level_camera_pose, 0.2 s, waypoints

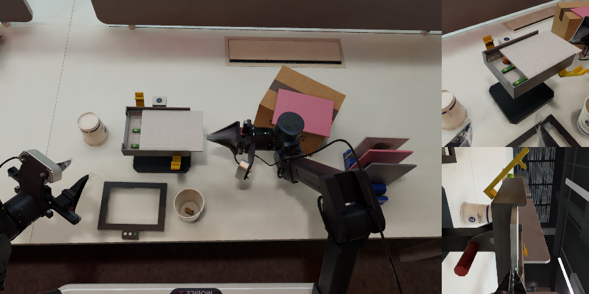R 24 800 384, -100 -1 0, 1 -100 1, 3. L -246 707 264, 53 38 76, 82 0 -57, 49. Camera 957, 5 91 41, 100 -6 0
R506700346400499500501400501003 L439677316553538576582500443049

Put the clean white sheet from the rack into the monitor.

R503700346400499499501400501002 L439677316553538576582500443050
